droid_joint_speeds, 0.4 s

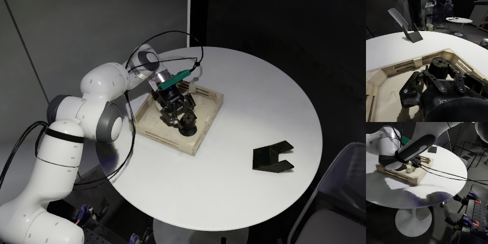R joints 12 54 0 -67 -48 83 -47, 654 -77 48, -30 -81 -50, -94 34 1, 61. Camera -121 -517 1220, 52 31 -80, 52 -86 0

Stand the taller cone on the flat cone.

[0.00, 0.03, 0.00, 0.02, 0.00, 0.01, 0.01, 0.74]
